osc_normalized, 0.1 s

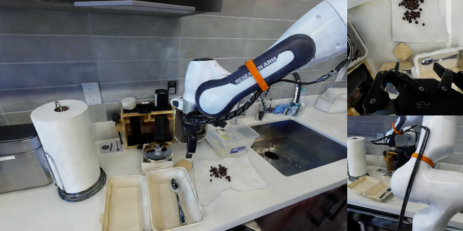R 632 141 128, 4 5 -100, -82 57 0, 88. Camera 246 501 550, 71 -53 -46, -58 -81 3

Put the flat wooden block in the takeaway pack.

[0.026, -0.032, -0.013, 0.009, -0.007, 0.110, -1.00]
